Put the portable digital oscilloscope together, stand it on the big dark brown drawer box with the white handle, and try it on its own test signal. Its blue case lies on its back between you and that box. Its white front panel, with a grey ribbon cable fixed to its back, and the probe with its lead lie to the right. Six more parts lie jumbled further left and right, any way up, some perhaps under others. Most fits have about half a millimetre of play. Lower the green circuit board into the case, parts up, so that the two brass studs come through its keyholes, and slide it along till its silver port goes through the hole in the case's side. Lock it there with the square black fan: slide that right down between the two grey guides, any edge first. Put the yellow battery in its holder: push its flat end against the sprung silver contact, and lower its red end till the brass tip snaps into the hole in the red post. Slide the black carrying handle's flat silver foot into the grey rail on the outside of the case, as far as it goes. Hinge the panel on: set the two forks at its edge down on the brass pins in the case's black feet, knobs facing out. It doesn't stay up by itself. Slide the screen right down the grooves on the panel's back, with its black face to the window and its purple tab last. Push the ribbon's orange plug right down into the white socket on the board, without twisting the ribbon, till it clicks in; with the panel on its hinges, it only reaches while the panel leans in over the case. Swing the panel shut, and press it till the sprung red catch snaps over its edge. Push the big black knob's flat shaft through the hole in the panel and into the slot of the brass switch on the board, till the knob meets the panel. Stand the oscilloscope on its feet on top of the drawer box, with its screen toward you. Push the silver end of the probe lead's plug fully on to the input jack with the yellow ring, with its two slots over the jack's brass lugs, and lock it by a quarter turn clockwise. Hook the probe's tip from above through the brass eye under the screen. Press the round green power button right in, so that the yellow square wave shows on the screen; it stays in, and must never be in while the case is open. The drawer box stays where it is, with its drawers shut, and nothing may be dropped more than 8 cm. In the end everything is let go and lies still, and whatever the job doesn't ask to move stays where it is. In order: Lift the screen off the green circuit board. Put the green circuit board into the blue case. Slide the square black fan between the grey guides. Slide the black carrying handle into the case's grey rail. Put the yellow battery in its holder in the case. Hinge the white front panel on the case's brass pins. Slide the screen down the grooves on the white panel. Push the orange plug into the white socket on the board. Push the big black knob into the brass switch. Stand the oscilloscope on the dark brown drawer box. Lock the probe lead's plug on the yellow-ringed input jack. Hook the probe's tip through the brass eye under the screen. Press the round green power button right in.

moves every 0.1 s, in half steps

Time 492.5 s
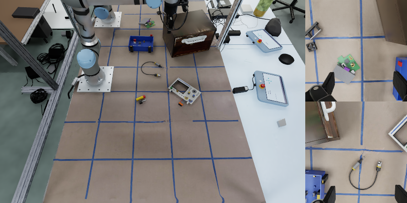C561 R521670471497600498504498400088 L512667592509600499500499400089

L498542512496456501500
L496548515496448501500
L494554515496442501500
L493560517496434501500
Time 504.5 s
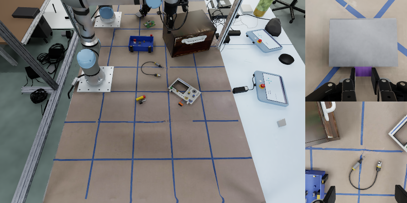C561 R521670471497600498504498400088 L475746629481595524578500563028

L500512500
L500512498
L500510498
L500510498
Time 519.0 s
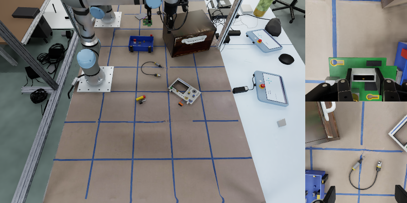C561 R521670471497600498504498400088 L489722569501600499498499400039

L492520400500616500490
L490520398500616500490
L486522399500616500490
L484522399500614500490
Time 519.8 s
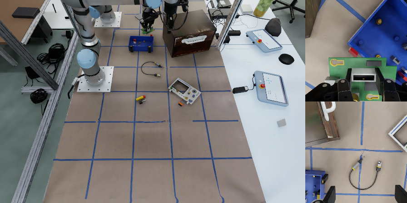C561 R521670471497600498504498400088 L486726545500600499418499443039

L474522415502594500490
L473520421502588500490
L474520427502580500490
L475518435502572500490
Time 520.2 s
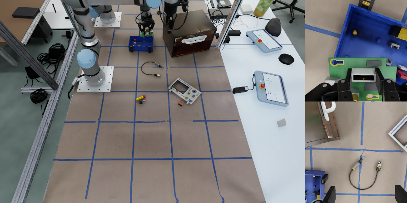C561 R521670471497600498504498400088 L483728536500600500403500477039

L477516445500562500490
L480514453500552500490
L484512462500540500490
L488508474500530500490
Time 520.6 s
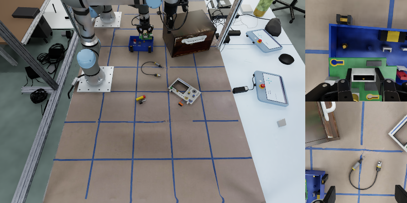C561 R521670471497600498504498400088 L481730530500600500400500499039

L491506483500518500490
L494504489500510500490
L497504494
L497504496
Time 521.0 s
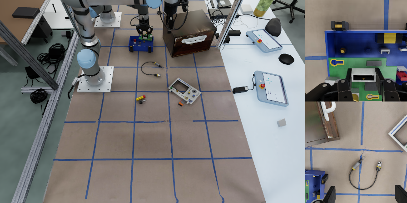C561 R521670471497600498504498400088 L480730528500600500400500505039

L498504498
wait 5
L500506500
L500512500
L500516500
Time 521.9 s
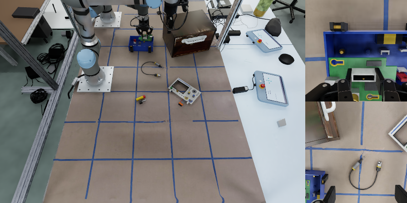C561 R521670471497600498504498400088 L480731528500600500400500505039

L500520500
L500522500
L500524500
L500524500
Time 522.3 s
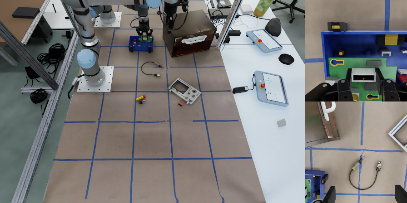C561 R521670471497600498504498400088 L480734528500600500400500505039

L498524500
L498524500
L498524500
L500524500
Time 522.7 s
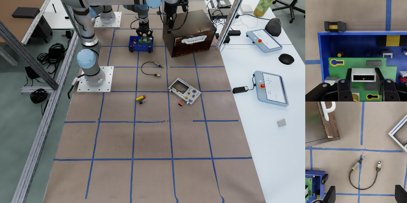C561 R521670471497600498504498400088 L479737528500600500400500505039

L500524500
L500524500
L500524500
L500518500
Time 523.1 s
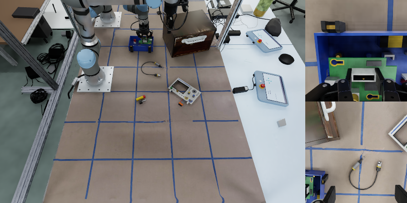C561 R521670471497600498504498400088 L479740528500600500400500505039

L500518500
L500518500
L500516500
L500516500
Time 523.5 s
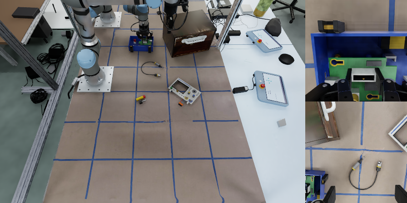C561 R521670471497600498504498400088 L479742528500600500400500505039

L500514500
L500512500
L500512500
L500510500
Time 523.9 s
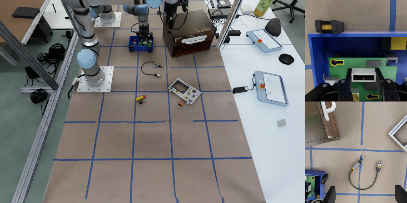C561 R521670471497600498504498400088 L479744528500600500400500505039

L500510500
L500510500
L500508500
L500508500
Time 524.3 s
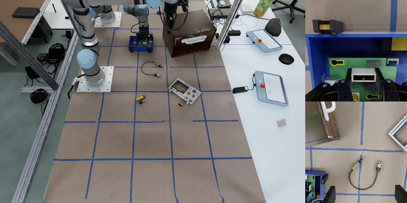C561 R521670471497600498504498400088 L479745528500600500400500505039

L502506500
L502506500
L502506500
L502506500
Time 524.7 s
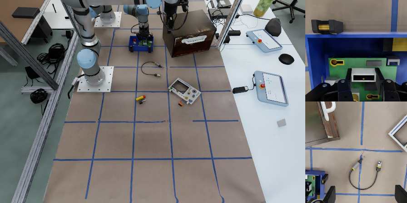C561 R521670471497600498504498400088 L479746528500600500400500505039

L500506500
L500506500
L500504500
L500506500
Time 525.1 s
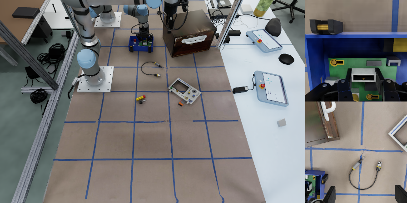C561 R521670471497600498504498400088 L479746528500600500400500505039

L500506500
L500506500
L500506500
L500506500
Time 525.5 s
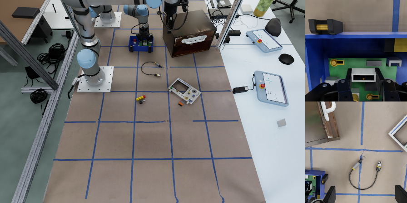C561 R521670471497600498504498400088 L479747528500600500400500505039

L500504500
hold
hold
hold
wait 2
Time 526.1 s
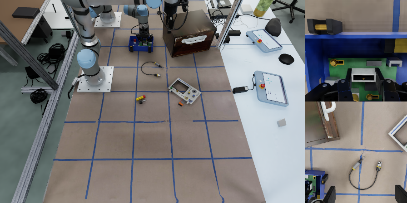C561 R521670471497600498504498400088 L479748528500600500400500505039

L502500500500500500514
L502500500500500500514
L502500500500500500514
L502500500500500500514
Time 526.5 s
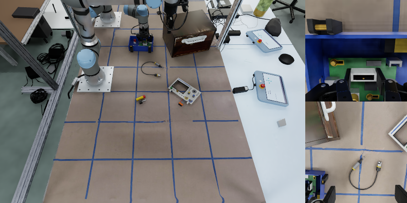C561 R521670471497600498504498400088 L479748528500600500400500505047

L506500499500500500511
L510498498
L512500500
L514500500
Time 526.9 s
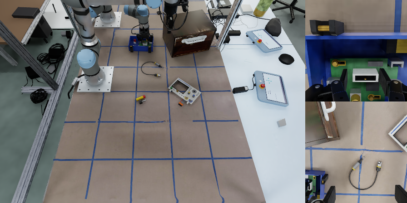C561 R521670471497600498504498400088 L480748528500600500400500505053

L516500499
L516500499
L518500499
L518498501
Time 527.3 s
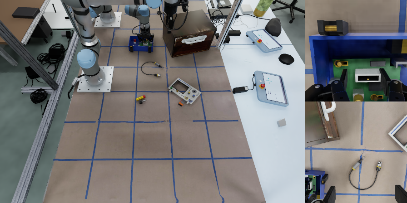C561 R521670471497600498504498400088 L482748528500600500400500505053

L518498501
L518498501
L516500501
L514500500
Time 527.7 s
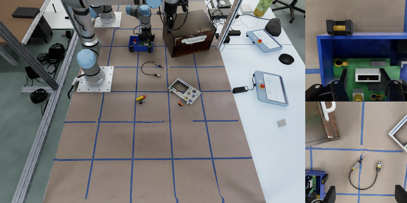C561 R521670471497600498504498400088 L484748528500600500400500506053

L512500500
L510500500
L506496501
L500494502
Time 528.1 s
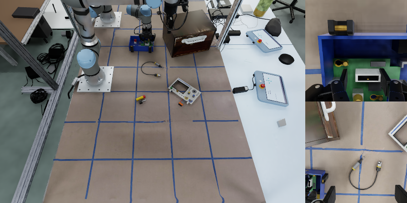C561 R521670471497600498504498400088 L485748528500600500400500506053

L494470503
L490448502
L492406501
L494372501
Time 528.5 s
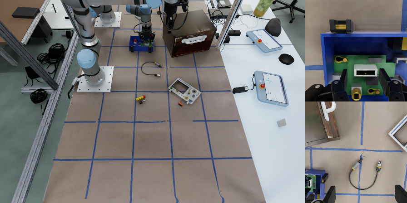C561 R521670471497600498504498400088 L484742528499600500400499505053

L496390501
L496418501
L498450500
L498474500
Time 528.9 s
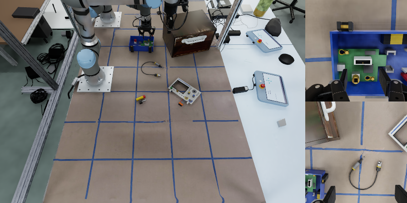C561 R521670471497600498504498400088 L484732528499600500400499505053

L500486500
L500492500
L500496500
hold
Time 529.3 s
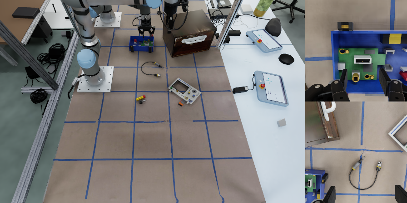C561 R521670471497600498504498400088 L484730528500600500400500505053

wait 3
L504460510
L507418519
L515388546
L525370571
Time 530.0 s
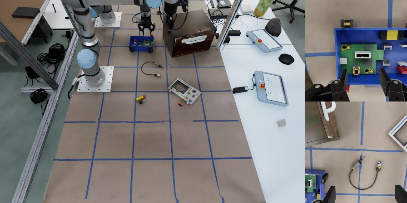C561 R521670471497600498504498400088 L484723530500600500400500505053

L531364592
L535362606
L536362612
L537362616
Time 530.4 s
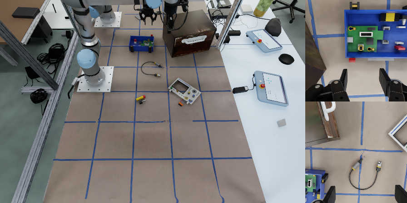C561 R521670471497600498504498400088 L489706542500600500400500505053

L528396589
L518428562
L510460535
L505480517
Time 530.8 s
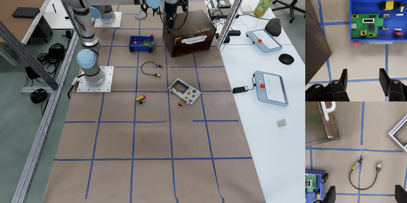C561 R521670471497600498504498400088 L491696550500600500400500505053

L503490508
L503496504
hold
hold
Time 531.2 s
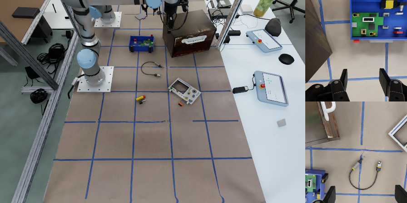C561 R521670471497600498504498400088 L492695551500600500400500505053

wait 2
L505504505500496502500
L521510519503484506500
L548522545506468511500
L575536577511446520500
L603550613515424528500
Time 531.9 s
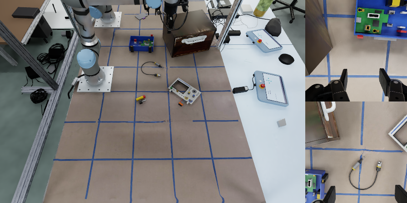C561 R521670471497600498504498400088 L496697556495600501400495494053

L623564650520404535500
L635578687525386541500
L606566655519408533500
L606574680524400537500
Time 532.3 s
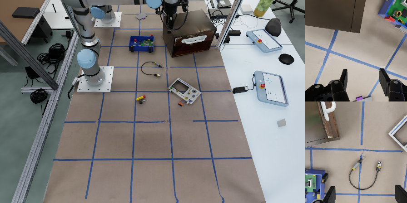C561 R521670471497600498504498400088 L511705575479598504413484454053

L600584705527392542500
L597598742532378550500
L572580699527402540500
L559588717529398544500
